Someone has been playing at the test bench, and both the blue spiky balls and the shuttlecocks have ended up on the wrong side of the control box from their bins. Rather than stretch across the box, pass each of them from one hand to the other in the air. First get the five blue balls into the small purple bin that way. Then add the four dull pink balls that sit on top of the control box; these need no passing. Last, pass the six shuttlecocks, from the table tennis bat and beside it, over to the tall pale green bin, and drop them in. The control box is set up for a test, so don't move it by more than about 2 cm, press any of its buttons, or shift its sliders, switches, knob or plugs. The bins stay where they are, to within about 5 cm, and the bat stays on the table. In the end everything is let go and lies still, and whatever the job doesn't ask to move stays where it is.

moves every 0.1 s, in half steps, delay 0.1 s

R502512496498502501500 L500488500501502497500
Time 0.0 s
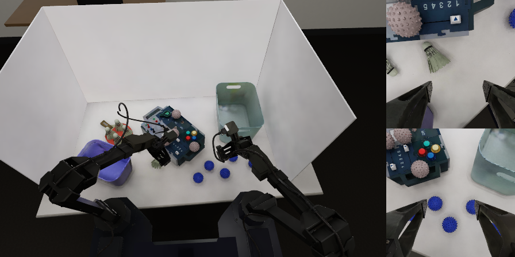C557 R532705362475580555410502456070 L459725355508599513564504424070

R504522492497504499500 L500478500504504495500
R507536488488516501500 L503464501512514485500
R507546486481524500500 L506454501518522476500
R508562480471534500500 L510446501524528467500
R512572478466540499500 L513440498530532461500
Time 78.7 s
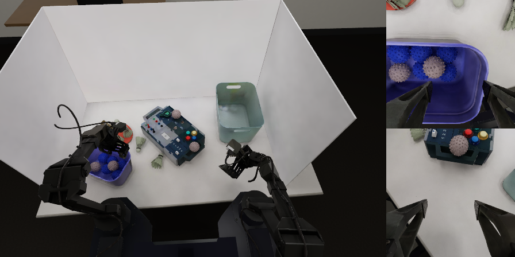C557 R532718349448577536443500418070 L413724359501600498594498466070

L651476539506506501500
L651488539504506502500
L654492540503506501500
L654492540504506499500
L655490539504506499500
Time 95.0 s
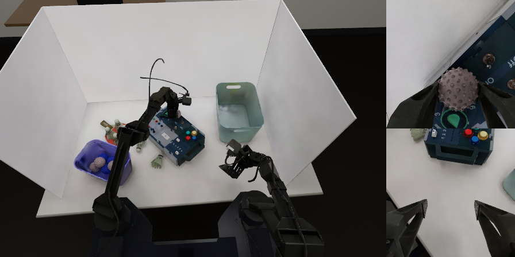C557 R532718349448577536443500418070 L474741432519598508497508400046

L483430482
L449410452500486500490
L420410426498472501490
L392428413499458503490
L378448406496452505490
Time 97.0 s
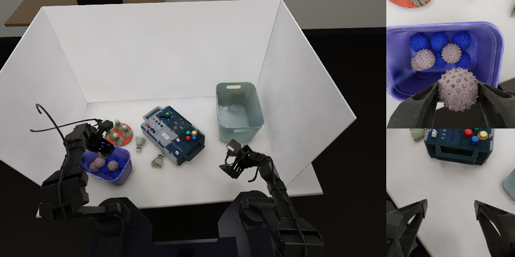C557 R532718349448577536443500418070 L392717352500600503593501462046

L473542470493494500490
L490532485494498499490
L495522489494498499490
L495518489494498499490
L496514491494498499490
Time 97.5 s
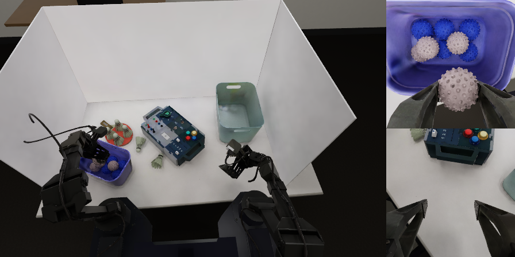C557 R532718349448577536443500418070 L389720349500600503593501464046

L496514491493498497490
L496514491492498498490
L496510493494498499490
L498506497
L498504497
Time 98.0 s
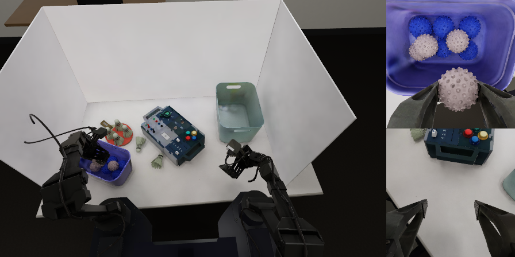C557 R532718349448577536443500418070 L389722348500600501594500465046

hold
hold
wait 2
L495508503
L489514505
L481538508500496500490
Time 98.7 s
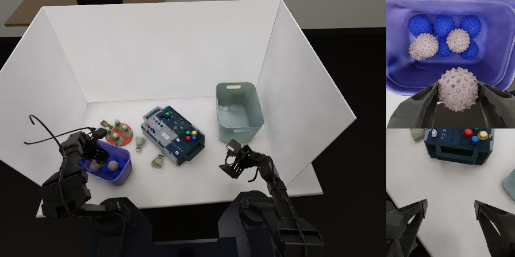C557 R532718349448577536443500418070 L388723348500600500594500466046

L473558510
L478582507
L486594504
L497584502
L501570502500500500490
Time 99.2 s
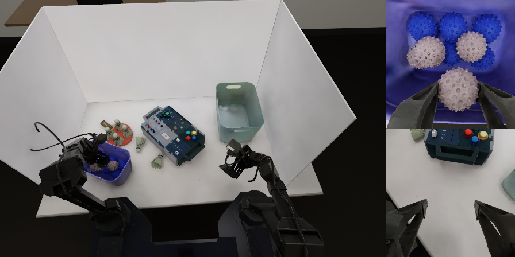C557 R532718349448577536443500418070 L384740349500600500595500467046

L502548499
L502534499
L503520501500500500519
L502510499500500500519
L502504499500500500513
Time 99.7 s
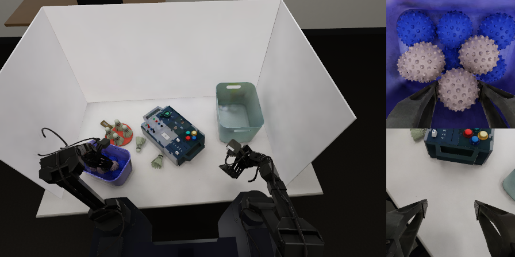C557 R532718349448577536443500418070 L384748350500600500595500468061

hold
L502490499
L503478501
L503448501
L501422504
